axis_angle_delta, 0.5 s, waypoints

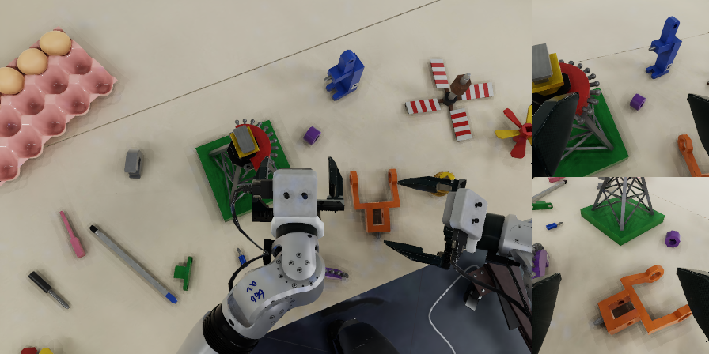R 234 -173 90, 57 76 -31, 81 -58 4, 82. L 331 -59 142, 86 -36 -35, -36 -93 7, 78. Camera 141 53 829, 26 -9 -96, -33 -94 0

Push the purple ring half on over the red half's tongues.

left position: -0.8 -2.8 -0.1; rotation: -0.04 -0.25 -0.97 24.0; gripper: 2.6
